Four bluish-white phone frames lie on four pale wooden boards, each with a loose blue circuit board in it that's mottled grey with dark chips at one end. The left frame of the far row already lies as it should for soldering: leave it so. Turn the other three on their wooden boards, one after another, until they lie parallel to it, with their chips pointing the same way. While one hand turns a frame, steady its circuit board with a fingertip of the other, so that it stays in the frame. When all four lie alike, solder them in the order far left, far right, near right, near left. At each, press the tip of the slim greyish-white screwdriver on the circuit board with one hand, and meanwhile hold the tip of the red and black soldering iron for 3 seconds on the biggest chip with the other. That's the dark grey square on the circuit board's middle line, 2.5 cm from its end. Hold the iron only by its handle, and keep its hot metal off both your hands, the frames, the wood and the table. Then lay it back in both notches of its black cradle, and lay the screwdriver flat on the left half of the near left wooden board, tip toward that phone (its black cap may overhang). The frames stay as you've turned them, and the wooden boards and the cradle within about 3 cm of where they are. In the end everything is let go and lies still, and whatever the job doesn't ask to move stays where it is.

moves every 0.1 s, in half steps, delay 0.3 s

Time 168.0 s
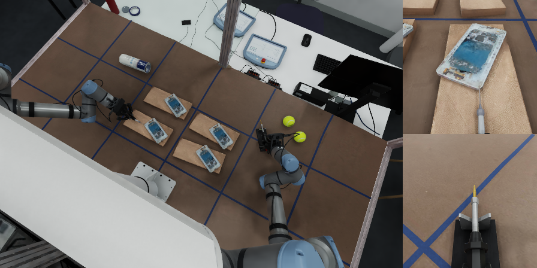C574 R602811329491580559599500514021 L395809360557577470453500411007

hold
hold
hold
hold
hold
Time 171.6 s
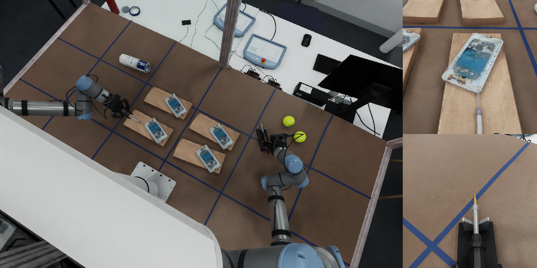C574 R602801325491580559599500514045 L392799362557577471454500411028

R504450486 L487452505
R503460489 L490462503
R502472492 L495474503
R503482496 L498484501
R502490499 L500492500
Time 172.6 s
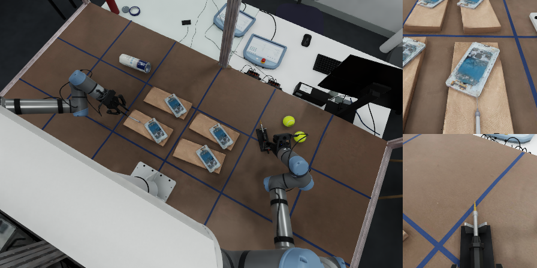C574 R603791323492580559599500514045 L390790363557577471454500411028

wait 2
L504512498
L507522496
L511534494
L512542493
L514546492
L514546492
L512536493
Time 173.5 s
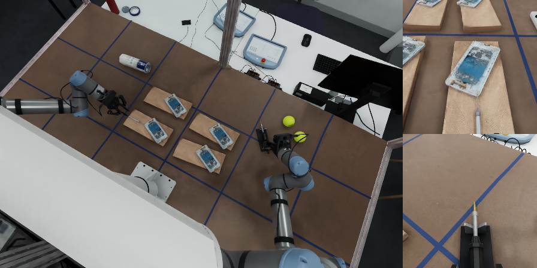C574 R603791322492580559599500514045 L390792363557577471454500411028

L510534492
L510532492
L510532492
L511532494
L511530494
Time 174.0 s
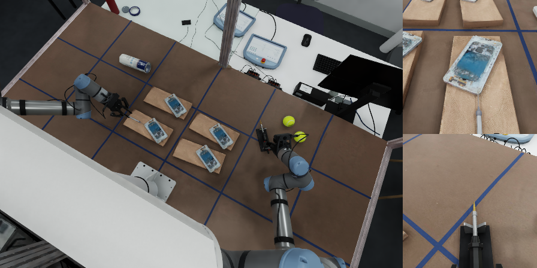C574 R603791322492580559599500514045 L392798362557577471454500411028

L509528495
L509526495
L509524495
L507522496
L507520496
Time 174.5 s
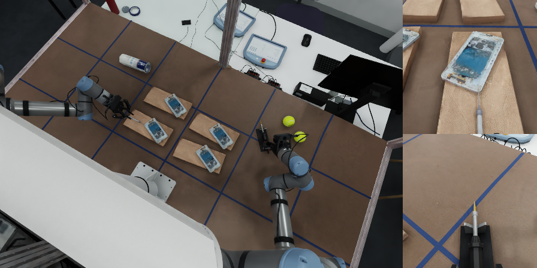C574 R603791322492580559599500514045 L393802361557577471454500411028

L506518494
L504516495
L504514495
L505512497
L505512497
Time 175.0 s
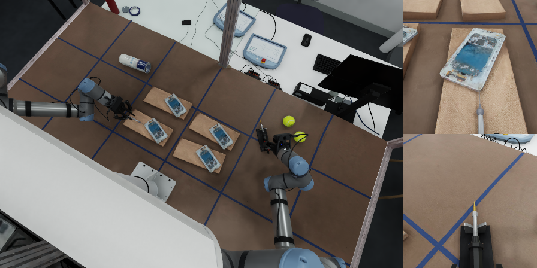C574 R603791322492580559599500514045 L394805361557577471454500411028

L505510497
L505510497
L503510496
L503510496
L503510496
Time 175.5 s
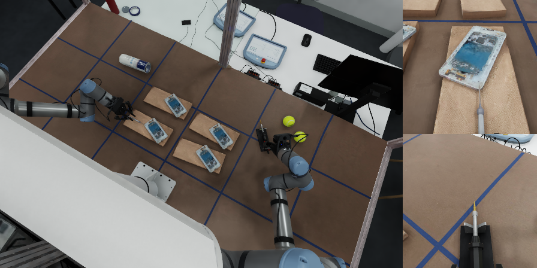C574 R603791322492580559599500514045 L395807360557577471454500411028

L505508497
L505508497
L505508497
L505510497
L503510496
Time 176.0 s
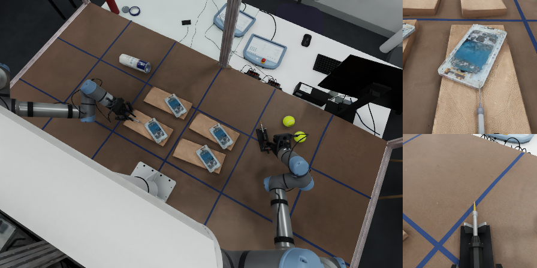C574 R603791322492580559599500514045 L395808360557577471454500411028

L503508496
L503506496
L503504496
hold
hold
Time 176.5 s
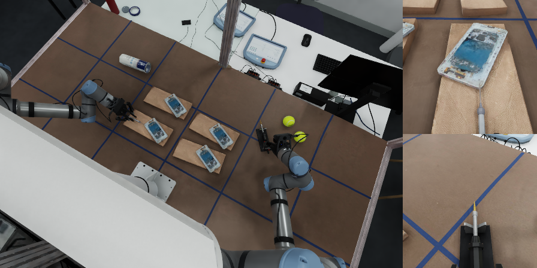C574 R603791322492580559599500514045 L395809360557577471454500411028

hold
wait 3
L499500503500500500472
L499500503500500500472
L499500503500500500472
hold
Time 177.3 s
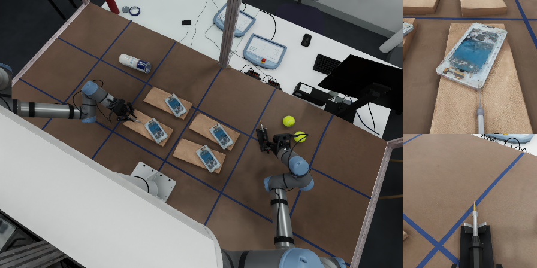C574 R603791322492580559599500514045 L396810360557577471454500411028

L499498503500500500480
L501498502500500500493
L500498500500500500493
L500500500500500500493
hold
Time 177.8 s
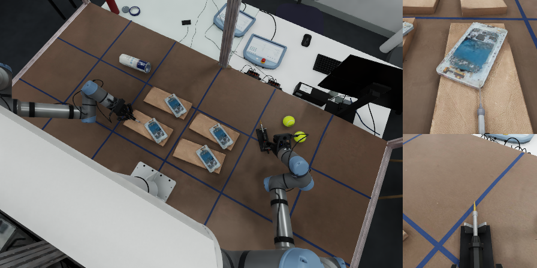C574 R603791322492580559599500514045 L395810360557577471454500411007

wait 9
L499492498
L500486500
L497486495500498500493
L494488489501496502493
L492492489501494502493
L491496484501492502493
L491498484500492500493
L491500484500492500493
L492500486500494500493
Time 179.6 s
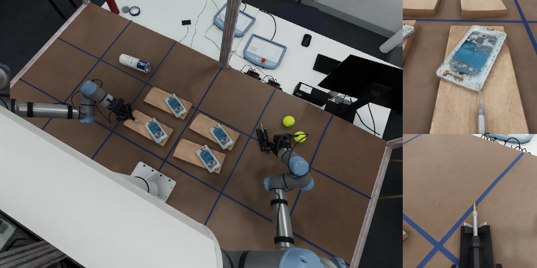C574 R603791322492580559599500514045 L395808359557577471455500411007

L492500486
L493500488500494500493
L494500489
L492500490
L493500492
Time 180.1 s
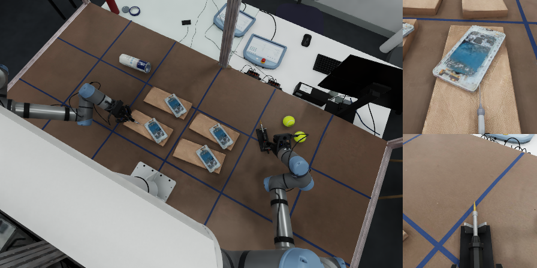C574 R603791322492580559599500514045 L394808357558577473458500409007

L493500492500496500493
L494500494
L495502496
L496504497
L497506499
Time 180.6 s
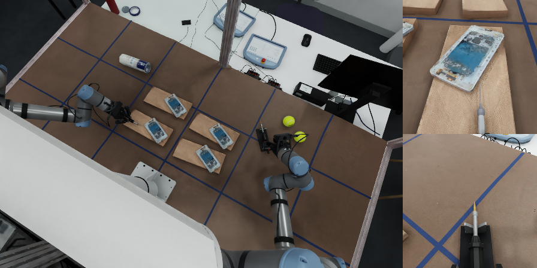C574 R603791322492580559599500514045 L394808355559577475460500408007

L497506499
L497508499
L498508501
L500508500
L500506500
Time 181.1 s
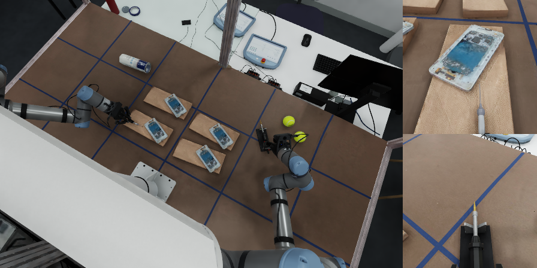C574 R603791322492580559599500514045 L393808355559577475461500408007

L500506500
hold
hold
hold
hold
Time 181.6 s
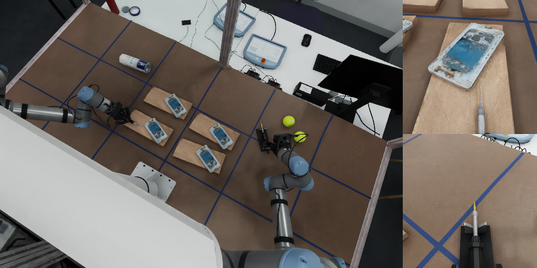C574 R603791322492580559599500514045 L393809354559577475461500408007

hold
L500500500500500500521
L500500500500500500521
L500498500500500500521
L500498500500500500521
L500498500500500500517
hold
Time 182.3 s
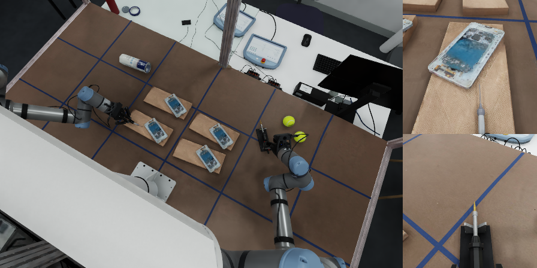C574 R603791322492580559599500514045 L393810354559577475461500408009

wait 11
L496490502
L493478504
L489468504
L487460505
L487456505
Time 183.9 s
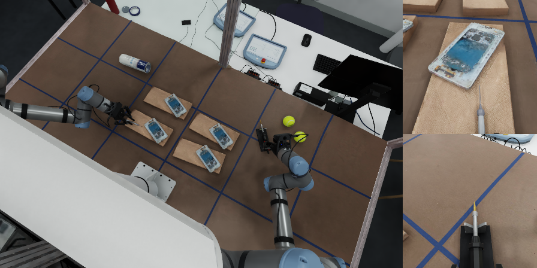C574 R603791322492580559599500514045 L393809355559577475461500408028

L485454506
L489462504
L489462504
L489460504
L487458505
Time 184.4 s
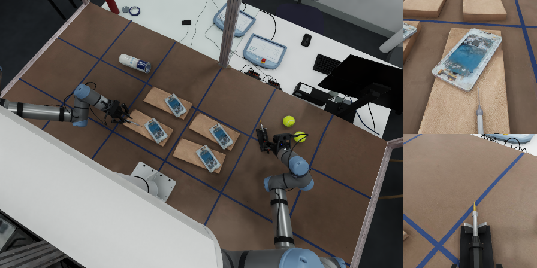C574 R603791322492580559599500514045 L391804355559577475461500408028

L485454506
L485454506
L485452506
L489462504
L492472502
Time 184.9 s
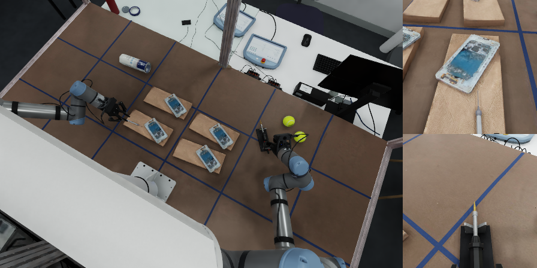C574 R603791322492580559599500514045 L389798356559577475461500408028

L496484502
L498492501
L498496501
hold
hold
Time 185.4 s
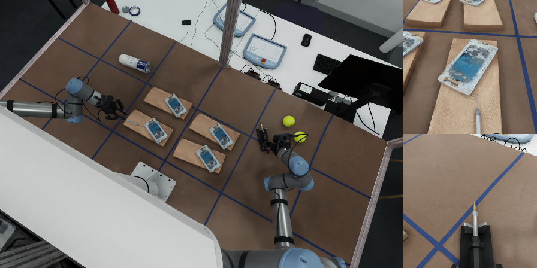C574 R603791322492580559599500514045 L388793357559577475461500408028

hold
hold
hold
hold
hold
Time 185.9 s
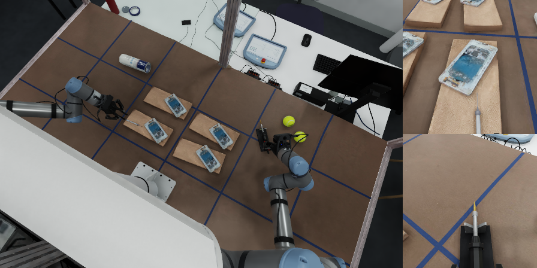C574 R603791322492580559599500514045 L387792357559577475461500408028

hold
hold
hold
hold
hold
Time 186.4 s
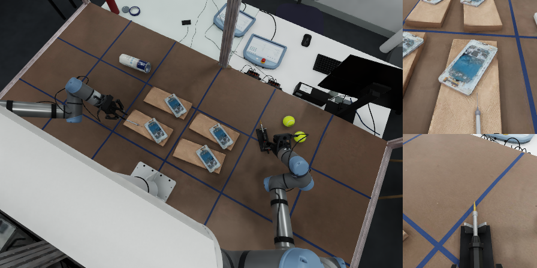C574 R603791322492580559599500514045 L387792357559577475461500408028

hold
hold
hold
hold
hold
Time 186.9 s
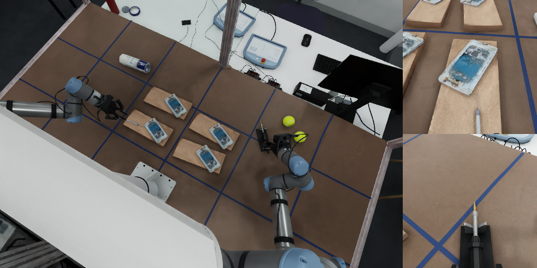C574 R603791322492580559599500514045 L387792357559577475461500408028

done
